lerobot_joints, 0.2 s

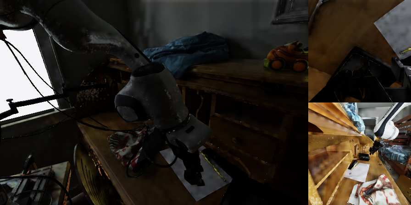R joints 50 27 -56 -132 62 162 -24, 576 -125 146, 35 -10 -93, 51 85 10, 36. Camera 369 -393 521, 28 88 -39, 94 -33 -7
{"j1.pos": 49.6, "j2.pos": 27.2, "j3.pos": -56.1, "j4.pos": -132.4, "j5.pos": 62.3, "j6.pos": 162.0, "j7.pos": -23.7, "grip.pos": 43}

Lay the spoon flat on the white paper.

{"j1.pos": 52.8, "j2.pos": 30.7, "j3.pos": -61.5, "j4.pos": -135.9, "j5.pos": 58.9, "j6.pos": 157.6, "j7.pos": -10.3, "grip.pos": 50}
